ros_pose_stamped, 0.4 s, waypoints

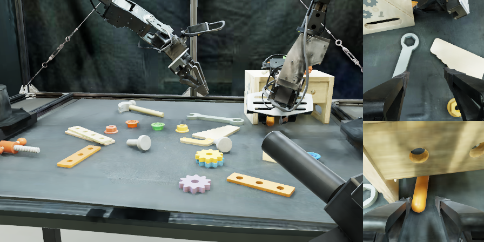R 161 -235 16, 81 2 -59, 2 -100 0, 33. L 146 -56 95, 0 -70 -71, -100 -1 0, 42. Camera -755 -118 270, 95 13 -27, 13 -99 0
right_pose: {position: {x: 0.1608, y: -0.2349, z: 0.0156}, orientation: {x: -0.892, y: -0.009, z: -0.451, w: 0.004}}
right_gripper: {position: 0.0332}
left_pose: {position: {x: 0.1455, y: -0.0564, z: 0.0951}, orientation: {x: 0.657, y: -0.652, z: 0.268, w: 0.267}}
left_gripper: {position: 0.0423}

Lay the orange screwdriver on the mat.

right_pose: {position: {x: 0.1617, y: -0.2364, z: 0.0155}, orientation: {x: -0.892, y: -0.009, z: -0.451, w: 0.003}}
right_gripper: {position: 0.0282}
left_pose: {position: {x: 0.1454, y: -0.0563, z: 0.0949}, orientation: {x: 0.657, y: -0.651, z: 0.268, w: 0.267}}
left_gripper: {position: 0.0422}
